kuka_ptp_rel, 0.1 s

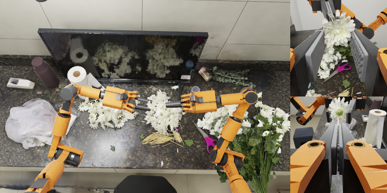R joints 145 -95 -69 -78 68 121 -55, 458 -69 370, -4 96 -27, 100 4 -1, 1. L joints -121 -88 108 -99 -92 82 52, 457 21 358, -16 -98 -8, -99 16 -3, 28. Camera 74 38 1315, 40 0 -91, 4 -100 2

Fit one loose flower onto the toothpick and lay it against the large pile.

R: GRIP(0.0)
L: PTP_REL {A1 -0.11, A2 -0.03, A3 0.01, A4 0.06, A5 0.02, A6 -0.01, A7 -0.12}
L: GRIP(27.3)
